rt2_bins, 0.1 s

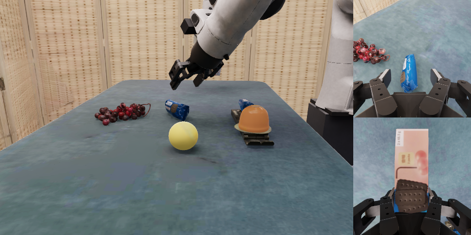R 410 -461 141, 7 23 -97, -95 31 0, 47. L 483 -96 104, 44 -58 -68, -80 -61 1, 66. Camera 447 668 241, 8 -95 -29, -100 -8 -1

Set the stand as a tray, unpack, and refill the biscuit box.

0 128 128 128 128 128 128 164 130 126 120 128 128 126 58
